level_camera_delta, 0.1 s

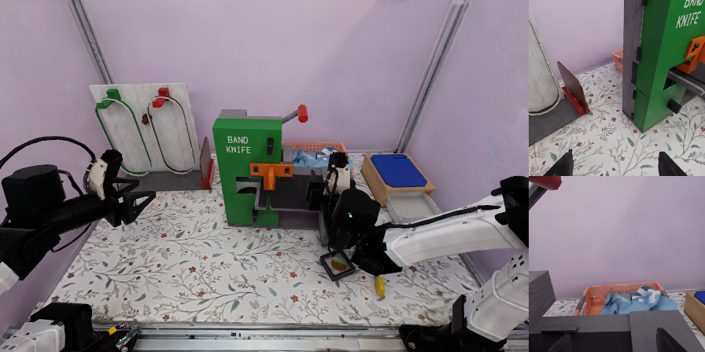R 149 404 487, -1 -8 100, 100 3 1, 63. L -286 395 427, 59 26 76, 79 1 -62, 66. Camera 647, -1 64 77, 100 1 0

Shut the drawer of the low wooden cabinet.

R535511516495492500501 L500500500500500500499
